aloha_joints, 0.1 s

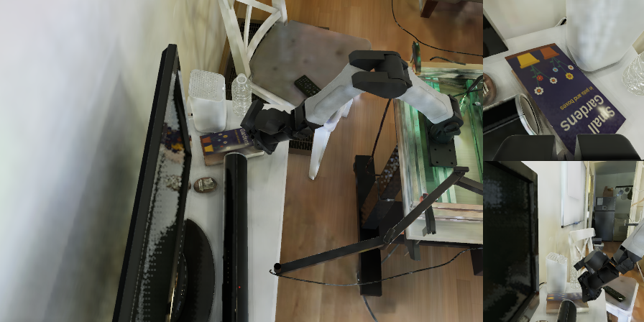R joints 5 140 78 11 16 20, 514 11 66, 63 -22 -74, -34 -94 -2, 0. Camera 507 704 1321, 4 -46 -89, -100 -7 -1
[0.083, 2.440, 1.370, 0.189, 0.273, 0.343, 0.00]

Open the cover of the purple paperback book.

[0.077, 2.397, 1.342, 0.197, 0.277, 0.340, 0.00]
